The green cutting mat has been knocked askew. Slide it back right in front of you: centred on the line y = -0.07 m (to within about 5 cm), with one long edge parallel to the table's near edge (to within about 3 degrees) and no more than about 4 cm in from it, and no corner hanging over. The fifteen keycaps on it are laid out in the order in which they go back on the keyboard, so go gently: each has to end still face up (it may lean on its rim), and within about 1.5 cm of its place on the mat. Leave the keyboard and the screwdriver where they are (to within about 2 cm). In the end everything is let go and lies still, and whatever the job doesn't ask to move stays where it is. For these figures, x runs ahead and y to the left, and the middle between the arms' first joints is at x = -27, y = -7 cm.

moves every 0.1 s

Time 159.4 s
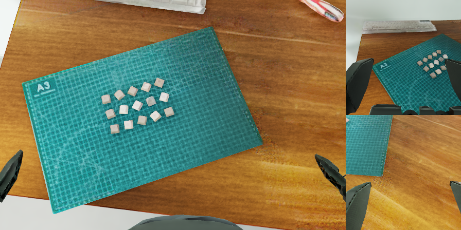C573 R570651284463559572591506541082e563640217 L435635283535528590594493466081e448645219

R494506498498500500500 L499510508497496499500
R487512496496500501500 L497520517494492498500
R482515494495500501500 L495527525491489497500
R480515493494500500500e498499489 L495530528490488496500
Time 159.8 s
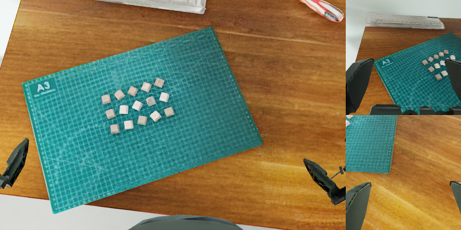C573 R566656283463562569591510541082e562641216 L434641289528533590596489475081e450646222

R481514494495500500500e500498490 L495529526491489496500
R477514494495498502500 L495530526490489497500
R475513495495498503500 L495530527490488497500
R477513494495499502500 L496528526490489497500
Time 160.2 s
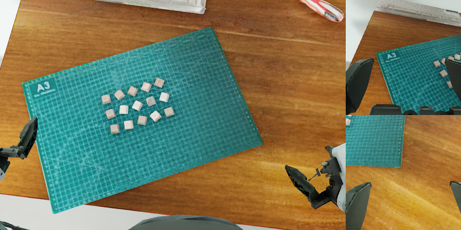C573 R558661281461566564590514541082e560641213 L433652298517542589598482490081e453647229

R479515493495500501500 L496530525490489497500
R480517493494500500500 L495531525490488497500
R482516494494499500500 L497530524491489497500
R482518494495499500500 L496531523491489498500
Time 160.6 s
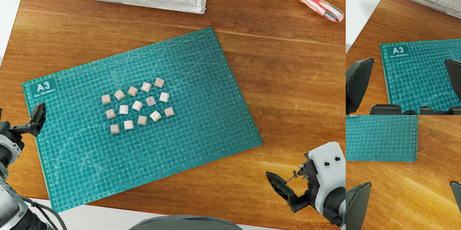C573 R552666279459569560590518540082e558642212 L432661306507551586597478505081e457647236

R483519494495500501500 L496532521491490498500
R485519495495500501500 L497530520491490498500
R490513497496499500500 L498519513494494499500
R492511497497499500500 L499515511496495499500
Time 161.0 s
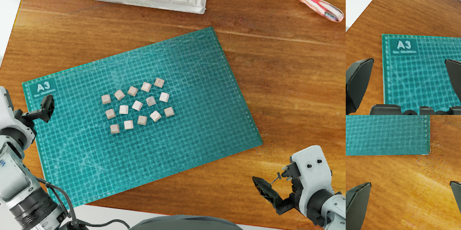C573 R547672277458572555589523539082e554643211 L431673312499561579595476520081e461645243

R493510498497499500500 L498513510497495500500
R493510498 L499511512497495500500
R494509498 L500509510498496500500
R494507499499499500500 L500507509499497500500
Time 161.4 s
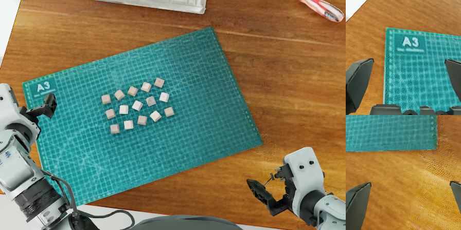C573 R545675276458573553589524538082e553643211 L430678314495565576593476527081e462644246

R495506499 L500504508499498500500
R496505500 L501502509
R496504500499500500500 L501501509500499500500
R496505500 L499501509500498501500
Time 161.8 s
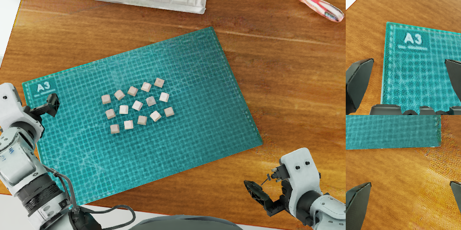C573 R544677276457574552589525538082e553643211 L431682315494567574592476530081e462644248

R496505499 L499500509500498501500
R497503500 L499498508
R497500501 L500495507
R498500500 L500493506
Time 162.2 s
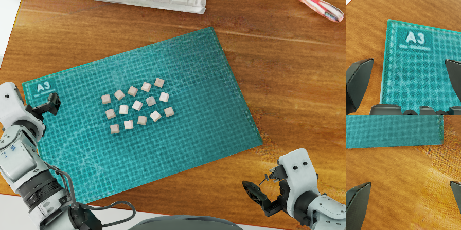C573 R543678276457574552589525537082e552643211 L431683315492568572591476532081e462643249

R498500501 L500492506
R498500501 L500492506
L500492506
L500493505
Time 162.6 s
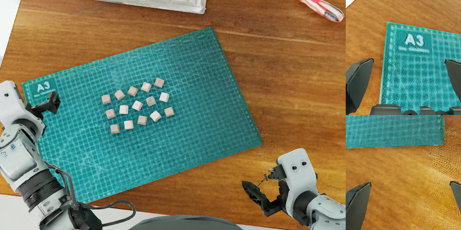C573 R543678276457574552589525538082e552643211 L431683316492568573592476532081e462643249

L500495504
L500497502
L500498501
hold
